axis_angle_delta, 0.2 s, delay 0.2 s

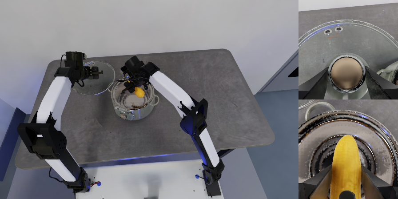R 430 47 187, 40 31 -86, 62 -78 1, 38. L 495 259 236, 69 -6 -72, -9 -100 0, 46. Camera -100 -6 869, 54 -3 -84, -7 -100 -1

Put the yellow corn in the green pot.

right position: 0.9 1.2 -4.7; rotation: -0.36 0.84 0.40 2.5; gripper: 0.0
left position: 0.0 0.0 0.0; rotation: 0.09 -0.04 1.00 0.1; gripper: 0.0
